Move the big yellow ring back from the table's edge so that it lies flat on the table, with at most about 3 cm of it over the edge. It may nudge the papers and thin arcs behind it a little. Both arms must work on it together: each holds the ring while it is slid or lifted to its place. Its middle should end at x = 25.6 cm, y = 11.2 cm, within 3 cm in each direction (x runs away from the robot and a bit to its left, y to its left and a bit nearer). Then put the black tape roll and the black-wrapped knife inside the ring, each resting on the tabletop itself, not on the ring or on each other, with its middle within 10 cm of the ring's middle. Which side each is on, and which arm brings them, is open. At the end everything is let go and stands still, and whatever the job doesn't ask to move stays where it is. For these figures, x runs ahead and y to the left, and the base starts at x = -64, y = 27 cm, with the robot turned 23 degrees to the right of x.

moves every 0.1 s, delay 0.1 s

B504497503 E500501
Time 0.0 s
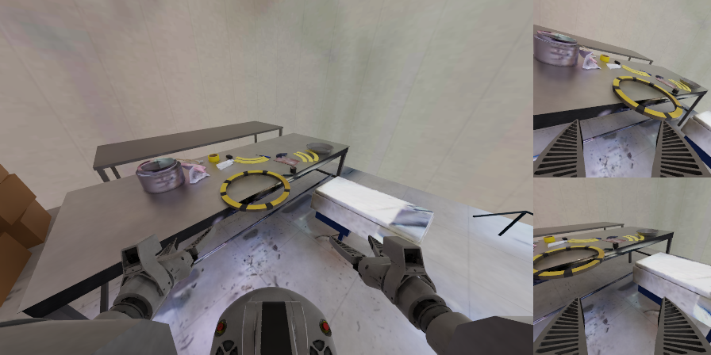C530 R564609334499538592600503500119e544564174 L437605337501535594595470510119e451564173 E500530

B508495508
B512492512
B516489513
B517488515
B518487515
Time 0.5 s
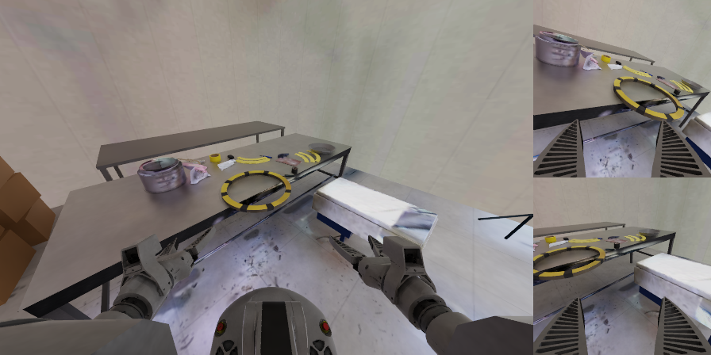C530 R568608343497538592600503502119e551563181 L441603343499535594595470512119e457563179 E500530

B518487515
B519487515
B519487515
B519487515
B519487515
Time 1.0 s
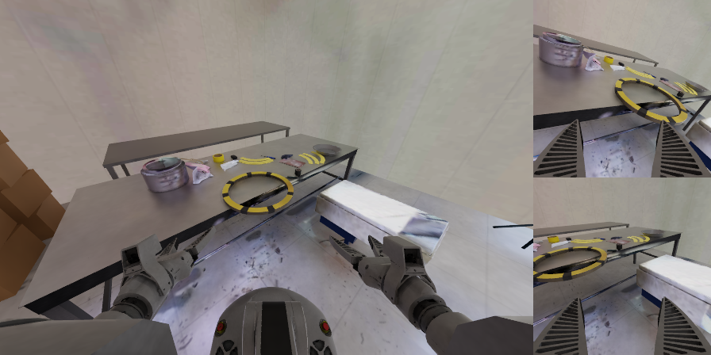C531 R569611336496538592600503503119e552567174 L442607336498535594595470513119e459566172 E500530

B518487515
B518487515
B518487515
B518487515
B518487515
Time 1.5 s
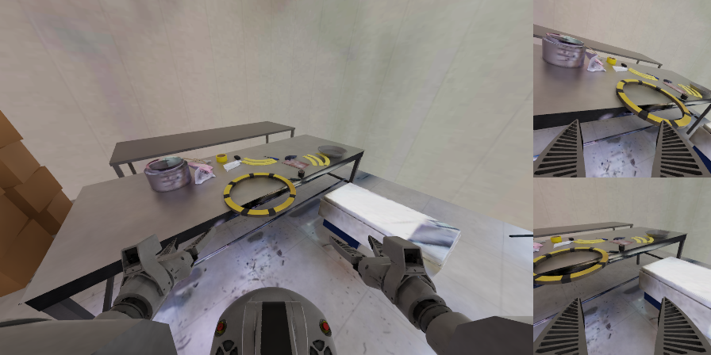C531 R570610336497538592600503502119e552565174 L443605336499535594595470512119e458565172 E500530

B518487515
B518487515
B518487515
B518486515
B519486515
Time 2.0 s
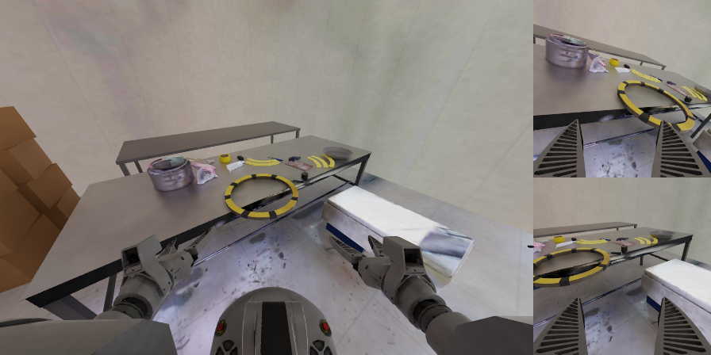C530 R571605337496538592600503503119e554560176 L444600337498535594595470513119e461560173 E500530

B519486515
B519487515
B518487515
B518487515
B518487515
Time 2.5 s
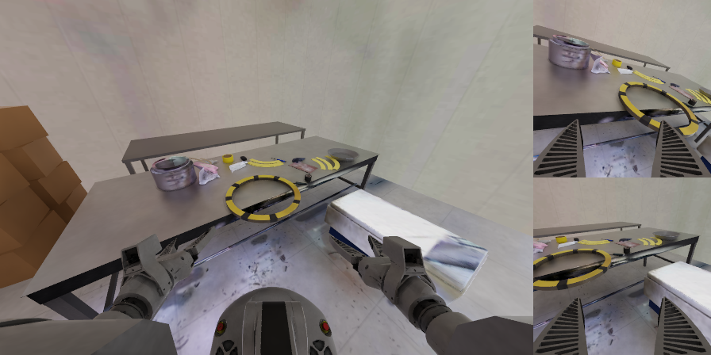C529 R568608339497538592600503502119e550563178 L441603340499535594595470512119e457562176 E500530

B518487515
B518487515
B518487515
B518487515
B518486515
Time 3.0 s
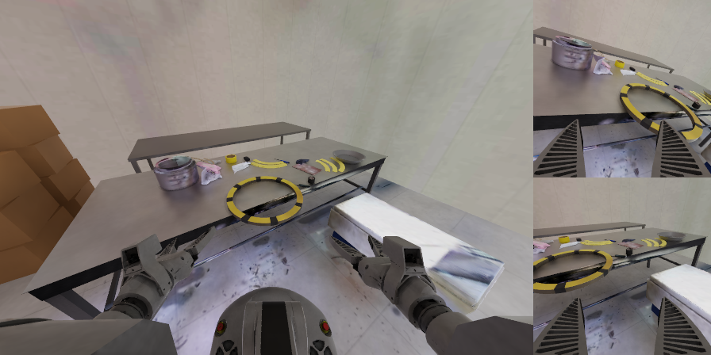C529 R568606341497538592600503502119e550562180 L441602342499535594595470512119e457561178 E500530

B518486515
B518486515
B518486515
B518487515
B518487515
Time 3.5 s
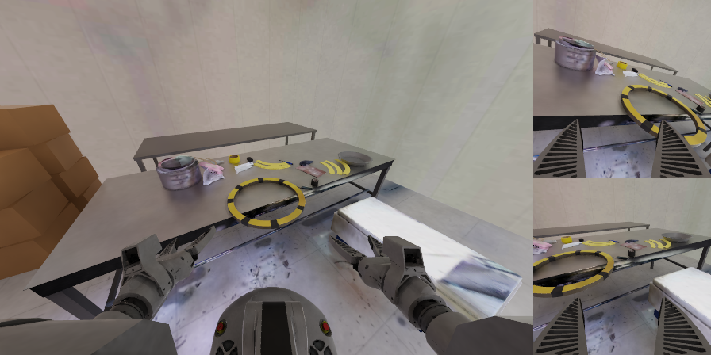C530 R564613336497538592600503502119e547568174 L437609336499535594595470512119e453568172 E500530

B518487515
B518487515
B518487515
B518487515
B518486515
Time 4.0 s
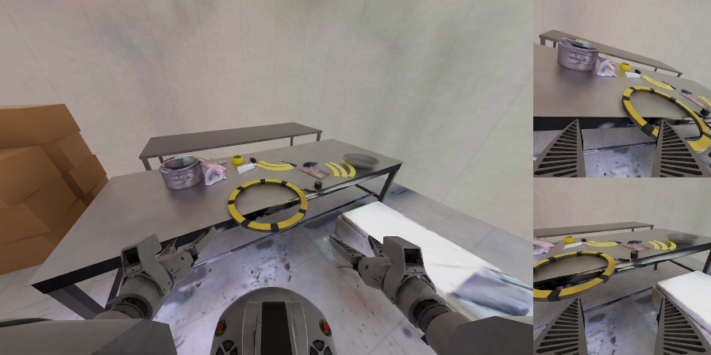C530 R568608337498538592600503502119e550563176 L441603339500535594595470511119e456562174 E500530

B518486514
B518486515
B518486515
B518487515
B518487515
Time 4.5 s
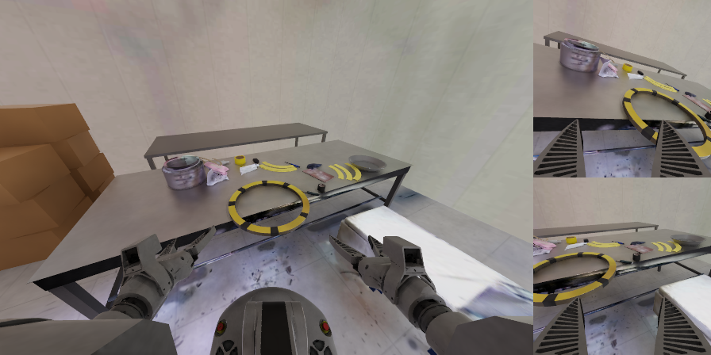C530 R569609339496538592600503503119e553564177 L442604338498535594595470513119e459564174 E500530

B518487515
B518487515
B518486515
B518486515
B518486515
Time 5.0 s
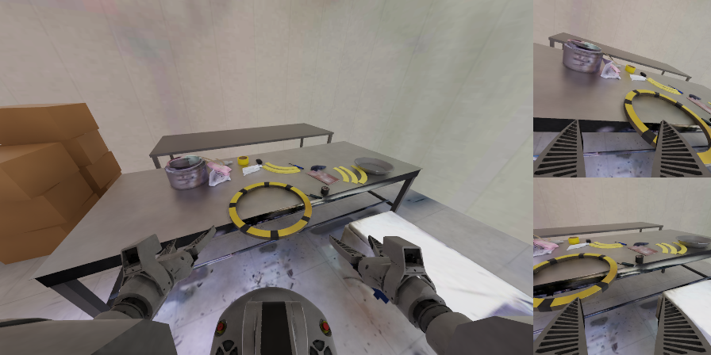C530 R568609339497538592600503503119e551564178 L441604339499535594595470512119e457564176 E500530

B518486515
B518487515
B518487515
B518487515
B518487515
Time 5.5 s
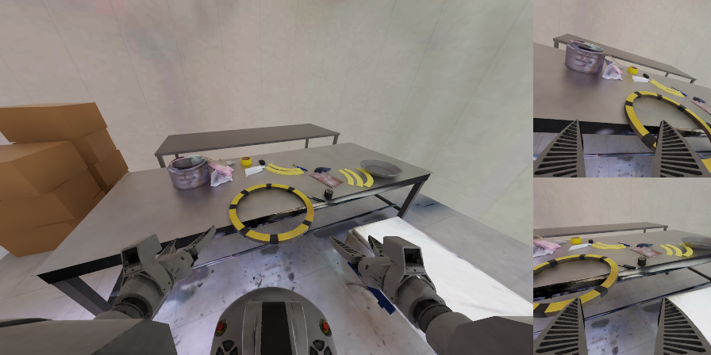C531 R568609338497538592600503503119e551565176 L441605338499535594595470512119e458564174 E500530

B518486515
B518486515
B518486515
B518486515
B518487515
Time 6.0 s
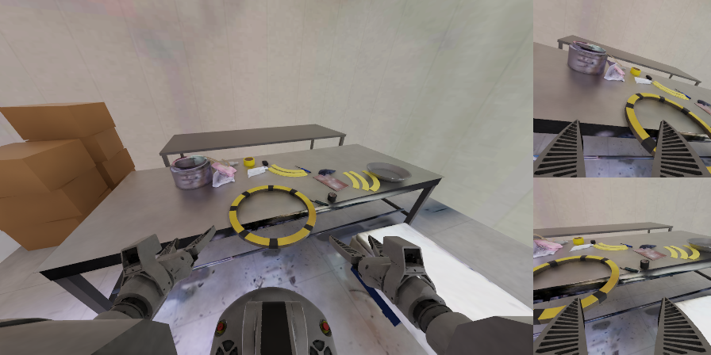C530 R570611335496538592600503503119e553566173 L443606335499535594595470513119e460566171 E500530

B518487515
B517487515
B517487515
B517486515
B513489511
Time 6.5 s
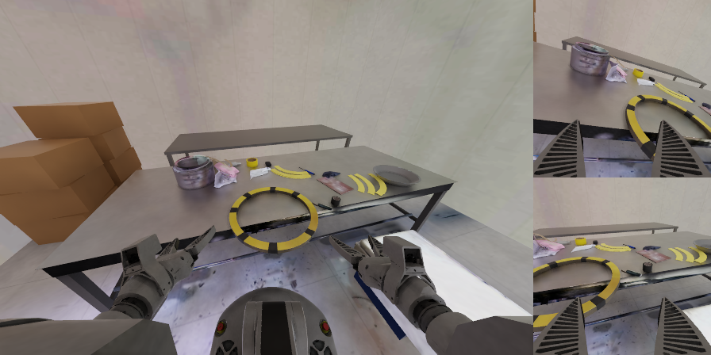C530 R569605337497538592600503502119e551560175 L442600338499535594595470512119e457560174 E500530

B509492506
B506494503
hold
hold
hold
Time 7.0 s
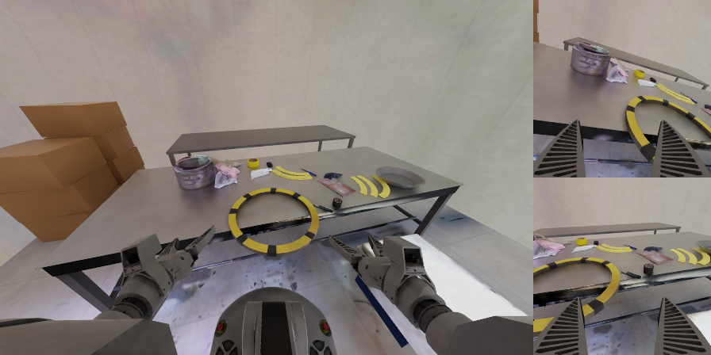C530 R571610337497538592600503502119e554567176 L444605337499535594595470512119e459566174 E500530

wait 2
R499503507 L502503507499501501500
R498505514499500500500 L503506514499501502500
R496511529497500500492 L506511529498502504492e469542527
R495514540497500499492 L511517540497503505492e462555543
R493514551498500499489 L516518550496505507489
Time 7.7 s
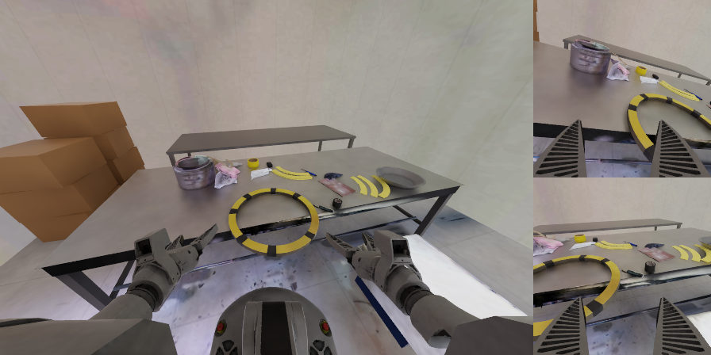C530 R570613344497541591600503502112e555577184 L445610345498538592596474512113e454576182 E500530

R493516556497500499494 L516519555496505507494
R493515559497500499490 L515519557496505508490
R493514560497500499494 L514519557496504508493
R494515559497501499490 L513518557496504508490
R494515559497501499494 L512519557496504507494
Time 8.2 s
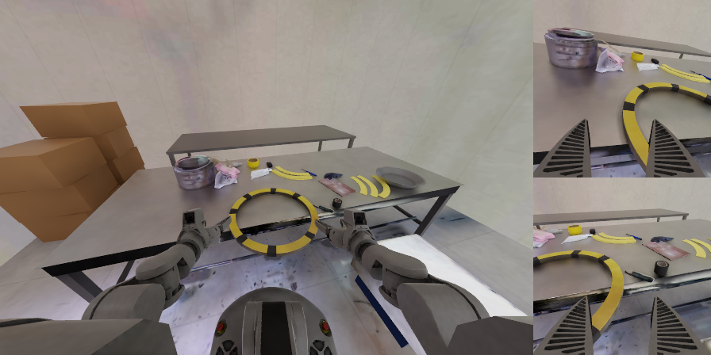C530 R566624373498548588600502501094e556601219 L452622373500547588599489506094e443601217 E500530

R494515555497500499491 L511518554497504507491
R494514551497500499494 L511517551497504507494
R496510539498500499494 L508513539497503506494
R497507529499501500500 L505509530498502504500
R498505519 L503507519498501503500
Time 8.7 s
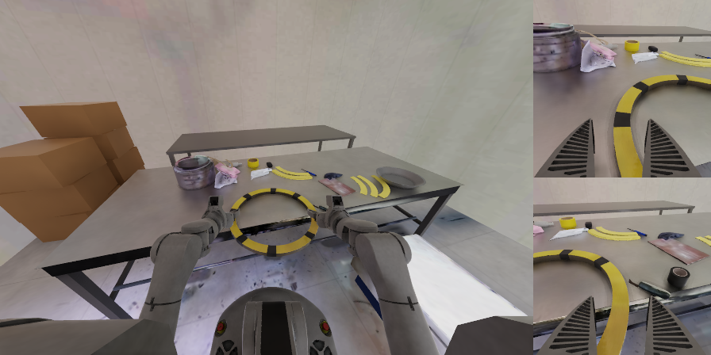C530 R563631394499552585600501501082e555606243 L457630394500552586600498501082e440606243 E500530

R497503513499500500500 L503505513
R499501507 L502503506
R500502502 L501502502e495499502
R500502500 Le495499501
R500502500
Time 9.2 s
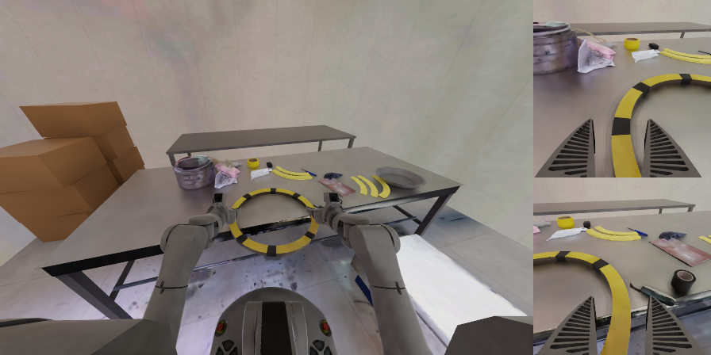C530 R563631397499552585600501500082e554606247 L457631397499553585600500501082e439606249 E500530

R500502500 L502501500
R500502500 L502502500
L502501500
L502501500
hold
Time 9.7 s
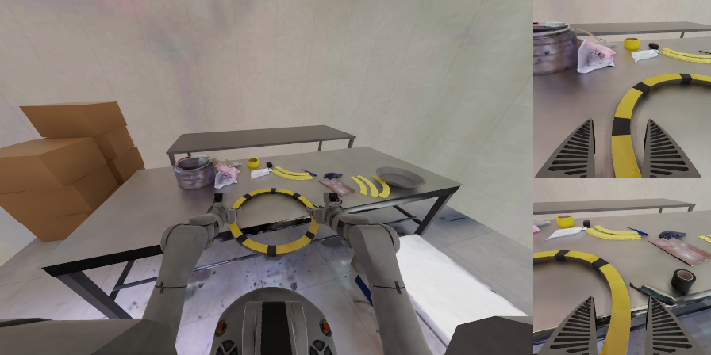C530 R563632397499553585600501501082e554606248 L457631397499553585600500501082e439606249 E500530

hold
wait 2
R500505504499500500494 L500505504499500500494
R500510508498500500494 L500510507498500500494
R500515512498500500489 L500514512498500500489
R500518515497500500493 L501517515497500500492
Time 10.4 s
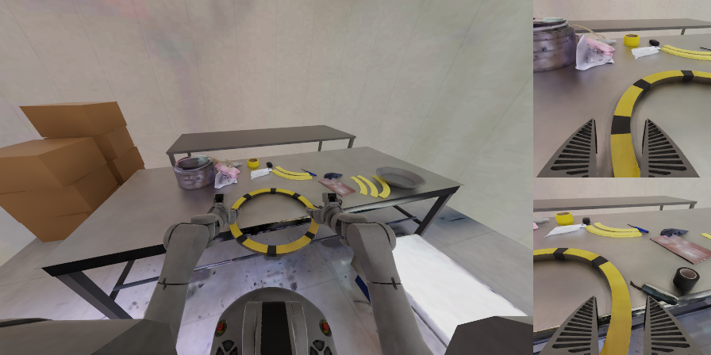C530 R562636399499555584600501501071e554606251 L457636399499555584600500501071e439606251 E500530

R500514515498500500492 L502515514497500500492
R500510514499500500500 L502511512
R501507511499500500495 L501509509499500500495
R501505509 L500507507
R501503507 L500504506499500500500
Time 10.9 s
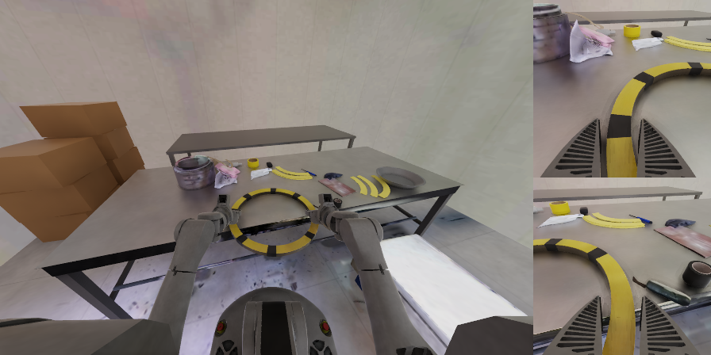C530 R562643405499558581600500501061e554605256 L458642404499558582600500501061e439605257 E500530

R502503506500500500500 L500504505
R502500504500500500462 L500502503499500500462
R502498502500501500462 L500500501500500500462
R501499501500501500481 L500500500500500500481
R500499501500500500483 L500499500500500500482
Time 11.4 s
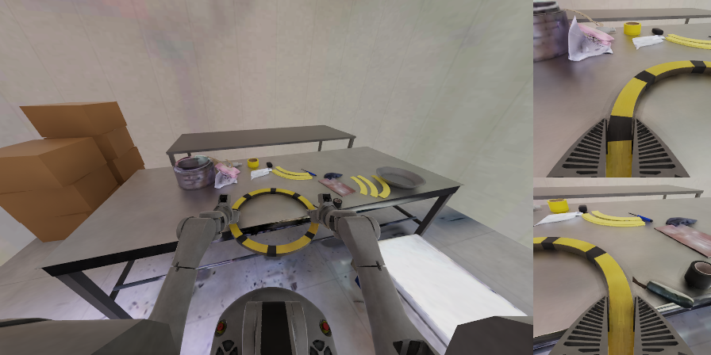C530 R562643406499559581600500501040e554605258 L458643405499559581600501501040e439605258 E500530

R500499501500500500483 L500499500500500500482
R500499501501500500483 L500500500500500500482
L501500500
hold
hold
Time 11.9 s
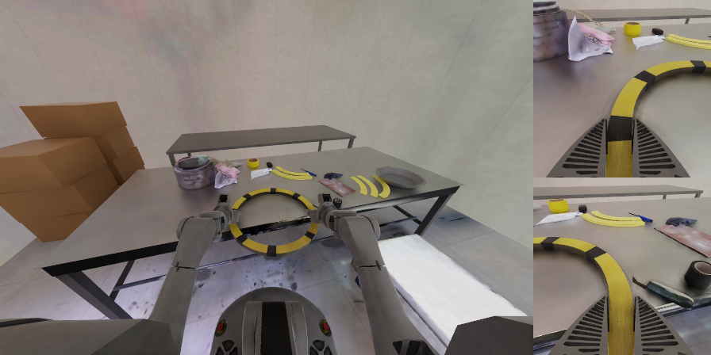C530 R562643406499559581600500501040e554605258 L458643405499559581600501501040e439605259 E500530

hold
R500491501 L500492500
R500484501 L500485501
R500476511 L500477511
R499471521 L499473521
R498478533 L498480532
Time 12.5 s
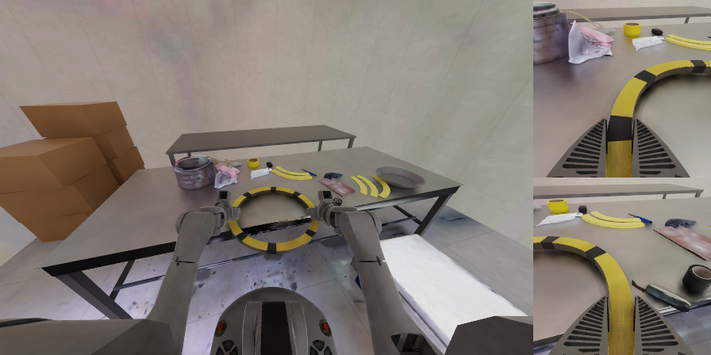C530 R562638408499559581600500501040e554604263 L458638408499559580600501500040e439603264 E500530

R497489540 L498490539
R497491544 L497493543
R497489545 L497491545
R497489545 L497490545
R497489545 L497490545
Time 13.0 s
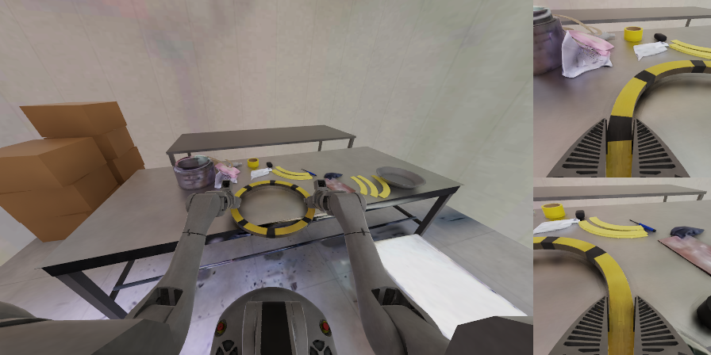C530 R562638425499560580600500501040e554599278 L457638424499560580600501501040e439598278 E500530

R497488545 L497490545
R497489545 L497489545
R497491542 L497491542
R497492539 L497492539
R497498528 L498498528
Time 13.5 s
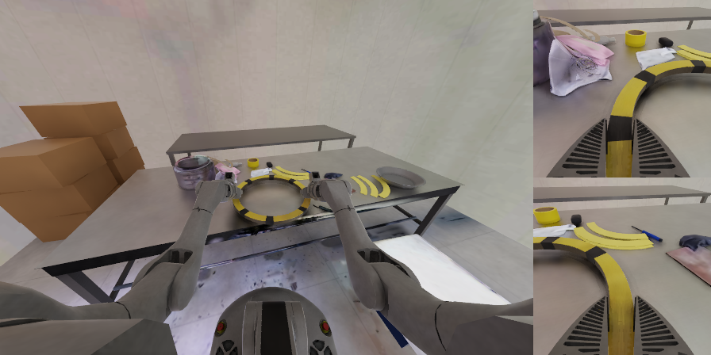C530 R560639444499560580600499501040e553590293 L456639443499560580600500501040e439589293 E500530

R498502519 L498503519
R499504510 L499505510
R499503506 L499503506
R499500504 L499501504
R499499504 L499500504
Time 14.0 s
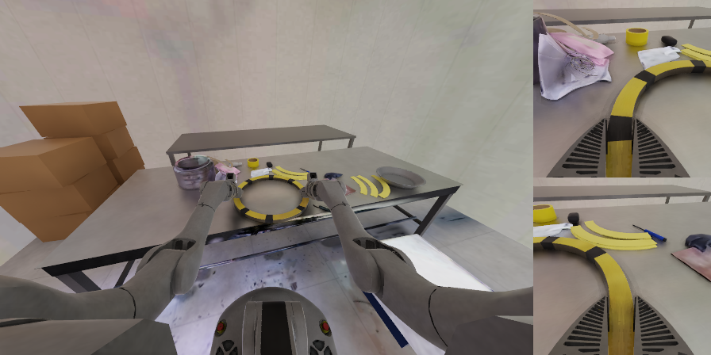C530 R560643449500559581600499501040e553586298 L456643448499560580600500501040e439585298 E500530

R499499503 L499499503
R499499502 L499500502
R499499501
hold
hold
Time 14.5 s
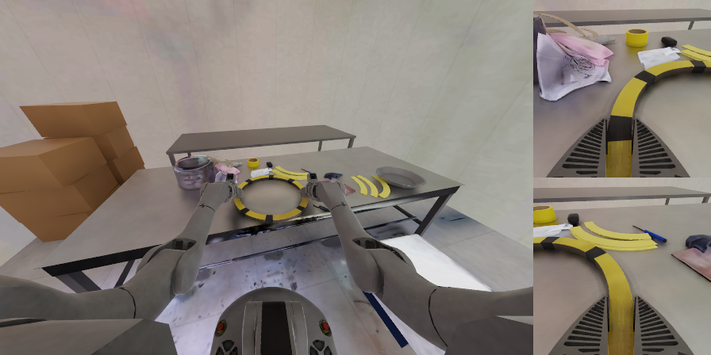C530 R560643450500559581600499501040e553586298 L456643449499559581600500501040e439585298 E500530

hold
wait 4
R499498501500500501521 L499498500500500500520
R499497501500500501521 L499497500500500500520
R499492498500500500518 L499494499500500500518
R500488495 L499492497
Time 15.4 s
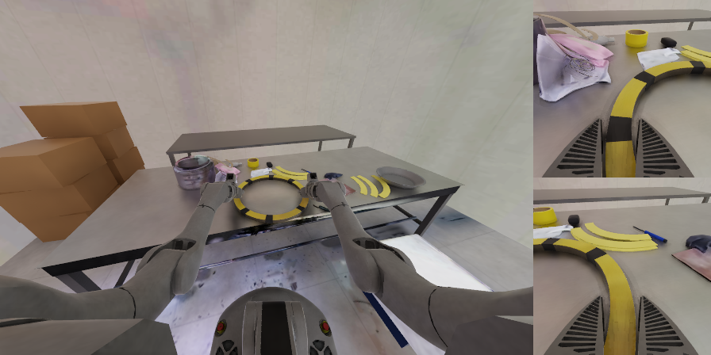C530 R560642450499558581600500501058e553587297 L456642449499559581600500500057e439586298 E500530

R501478489 L499484493
R502469484499499499500 L498479490
R508473477499491499500 L496472483
R515482470498485499500 L495470476501499500500
R526495468497483498500 L492476467502499500500
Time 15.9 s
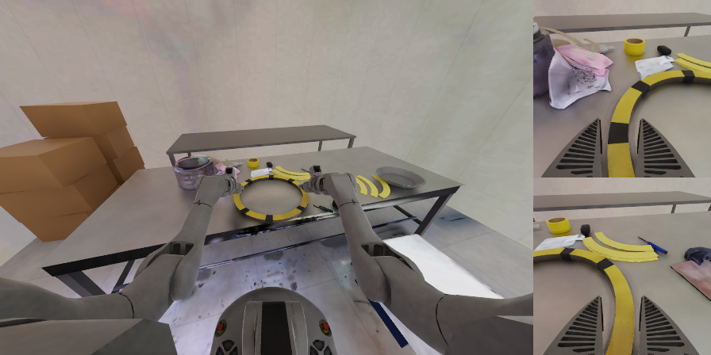C530 R561629442489558581599501513059e561590294 L456629444500557582600501500059e438589293 E500530

R525501470498483497500 L489484461503500500500
R527505471498483497500 L487490457503500500500
R524504472498482497500 L487492455503500500500
R526504473498482497496 L488493454503500500500
R526505473498483498500 L488494454503500500500
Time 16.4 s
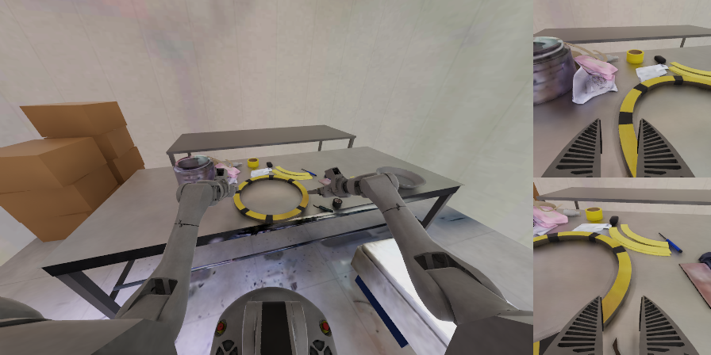C530 R569629428465561571590500545059e587591288 L451620424500551586600500500059e435598276 E500530

R526505474498483498495 L489494456503499500500
R524505473498482498500 L490494458503499500500
R523502477499484498500 L491496465502500500500
R522500481499486498500 L492498471502500500500
R516500486499490499500 L494498479
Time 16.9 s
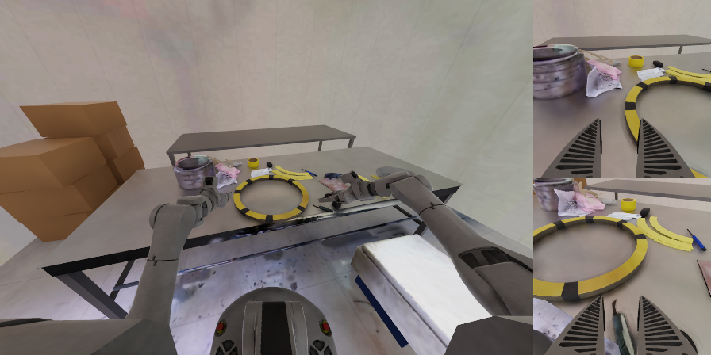C530 R577631416447563557574501568054e603584286 L448616408500547588600500500059e433603259 E500530

R513498491500493499500 L495498485
R508499494500496499500 L496498489
R506499496500497499500 L497500491500500500500e492499490
R503500498e508494499 L497500495e492498493
R503500500e507495499 L494500498
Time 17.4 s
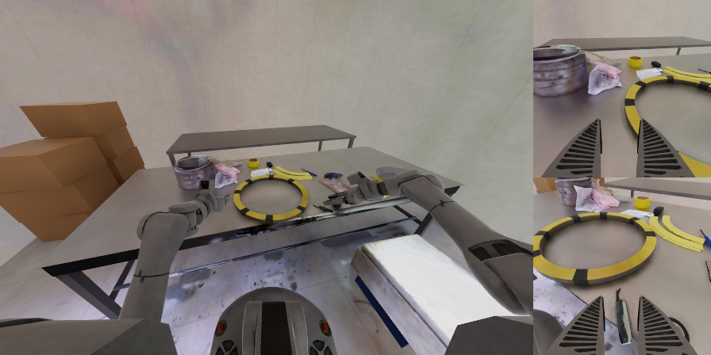C530 R581631411442564550566501575054e606581287 L447616402500546589600500500059e432604252 E500530

R506499502 L496499499
R503499501 L497499499
L497499499
L497499499
L498499499
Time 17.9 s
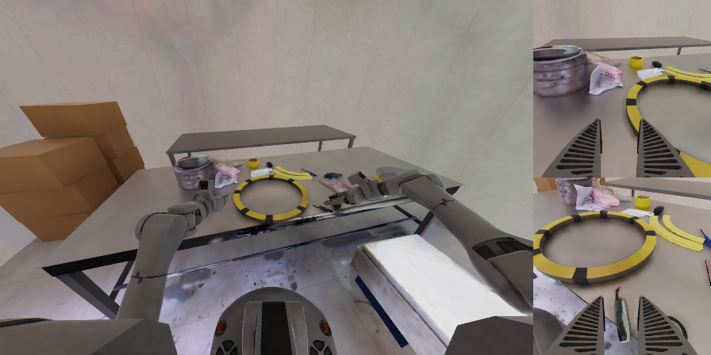C530 R582631411442564551566500575054e608580287 L446616402500546589600500500059e431604252 E500530

hold
hold
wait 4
R499506501
R498511502
R497518502499500499493
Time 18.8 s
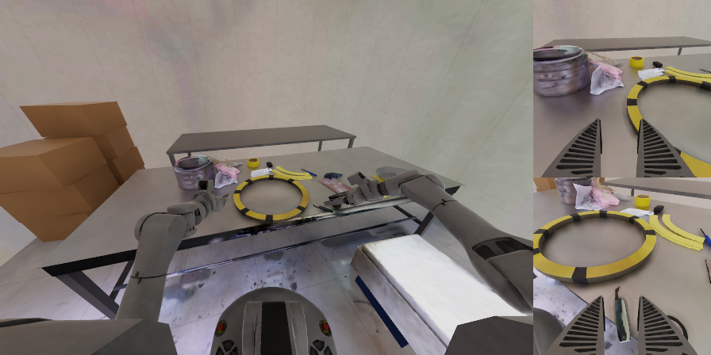C530 R582632412442564551566500575054e607580287 L446615402500546589600500500059e431604252 E500530

R498522503499500498493
R498519503499500498495
R498516503
R499512502e500499501
R500510502e502498500
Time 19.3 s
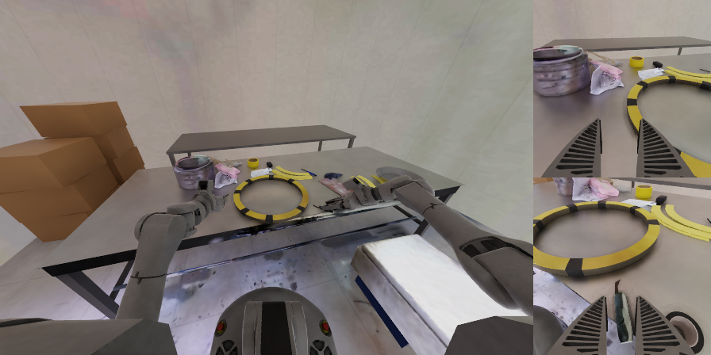C530 R579642412443566549566501575045e605581289 L446615402500546589600500500059e431604252 E500530

R503504502
R502501502
R500502501500500500463
R500503501500500500463
R500502501500500500483
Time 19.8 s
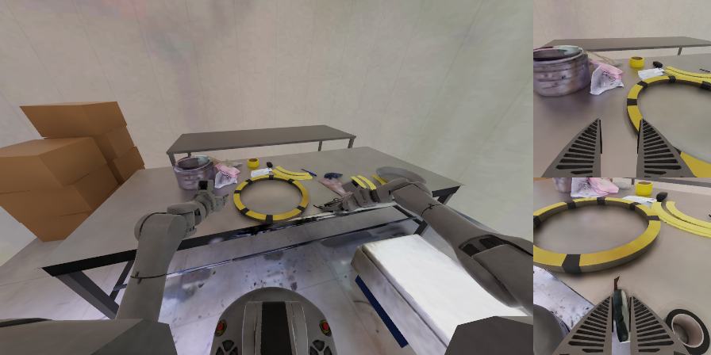C530 R580643413444567549566501575024e605580289 L446615402500546589600500500059e431604252 E500530

R500502500500500499488
R500502499500500499488
R500502499500500500488
R501502499
R501502499
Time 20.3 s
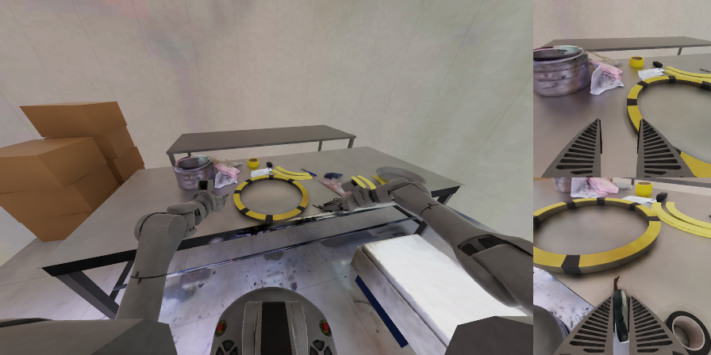C530 R580643413444566550566500575021e605580289 L446615402500546589600500500059e431604252 E500530

R501501499
R501501499
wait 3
R500494499
R500487499
R496472501
R491460503
R473467509501503500490
R457477514501506500490
